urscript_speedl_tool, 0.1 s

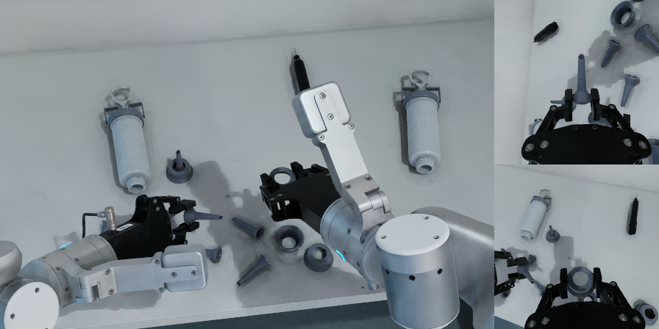R 44 640 451, -38 53 76, 89 0 45, 31. L -77 715 447, 60 44 67, 13 77 -62, 20. Camera 802, 0 81 59, 100 0 0

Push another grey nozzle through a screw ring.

speedl(in_tool([0.089, -0.033, -0.007, 0.00, 0.00, 0.00]), a=5) # right
rq_move(184) # right
speedl(in_tool([0.072, -0.011, 0.070, 0.48, 0.67, -1.51]), a=5) # left
rq_move(255) # left
